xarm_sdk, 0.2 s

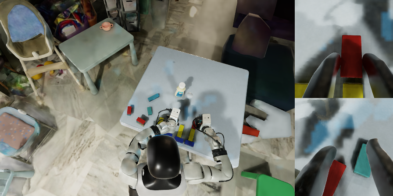R 315 -289 56, 81 2 -59, 2 -100 0, 47. L 352 -130 36, 66 -27 -70, -39 -92 -1, 26. Camera -37 54 1019, 47 -1 -88, -3 -100 0
right.set_servo_cartesian([315.4, -288.6, 56.2, -179.9, -53.7, 1.3])
right.set_gripper_position(510)
left.set_servo_cartesian([351.6, -130.2, 35.8, -178.8, -45.5, -24.0])
left.set_gripper_position(279)

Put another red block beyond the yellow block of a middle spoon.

right.set_servo_cartesian([315.4, -288.7, 56.2, -179.8, -53.7, 1.3])
right.set_gripper_position(515)
left.set_servo_cartesian([348.4, -128.1, 25.4, -178.8, -45.5, -24.2])
left.set_gripper_position(0)
